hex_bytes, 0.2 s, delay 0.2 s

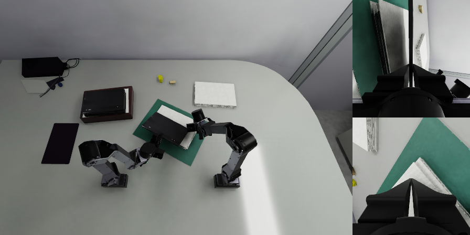R 132 979 531, -9 81 58, 17 58 -79, 0. L -71 925 425, 44 36 83, 21 -93 29, 5. Camera 1028, 1 86 50, 100 -1 0

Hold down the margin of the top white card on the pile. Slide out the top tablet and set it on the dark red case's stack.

80C80F8007F080280EFF197F97A7677E99237B5FFF
